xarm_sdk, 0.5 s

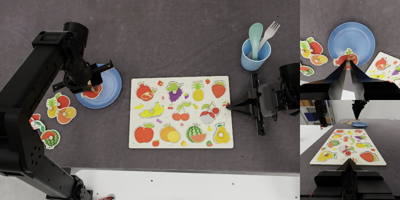R 266 -110 13, -3 93 -37, 100 3 0, 0. L 309 286 66, -1 0 -100, 40 -92 0, 11. Camera -3 1 842, 33 14 -93, 4 -99 -13
right.set_servo_cartesian([266.3, -109.9, 13.0, -179.4, -68.3, 91.2])
right.set_gripper_position(0)
left.set_servo_cartesian([309.2, 285.6, 65.9, -179.8, 0.2, 23.3])
left.set_gripper_position(106)

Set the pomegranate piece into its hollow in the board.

right.set_servo_cartesian([266.4, -112.8, 5.4, -179.3, -65.9, 90.6])
left.set_servo_cartesian([311.9, 199.0, 63.4, -180.0, 0.2, -41.0])
left.set_gripper_position(0)
